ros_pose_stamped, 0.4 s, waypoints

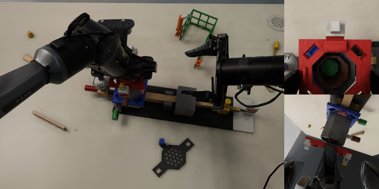R 298 -95 204, 28 81 -51, -94 12 -31, 86. L 329 48 162, 30 -22 -93, -17 -97 17, 88. Camera -4 23 705, 44 -2 -90, -1 -100 1
right_pose: {position: {x: 0.2975, y: -0.0952, z: 0.2043}, orientation: {x: -0.629, y: 0.601, z: 0.207, w: 0.447}}
right_gripper: {position: 0.0859}
left_pose: {position: {x: 0.3293, y: 0.0481, z: 0.1617}, orientation: {x: 0.979, y: -0.071, z: 0.162, w: 0.098}}
left_gripper: {position: 0.0878}

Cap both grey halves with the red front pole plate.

right_pose: {position: {x: 0.2974, y: -0.0952, z: 0.2044}, orientation: {x: -0.630, y: 0.600, z: 0.208, w: 0.447}}
right_gripper: {position: 0.0860}
left_pose: {position: {x: 0.3265, y: 0.0501, z: 0.1566}, orientation: {x: 0.981, y: -0.070, z: 0.156, w: 0.095}}
left_gripper: {position: 0.0468}
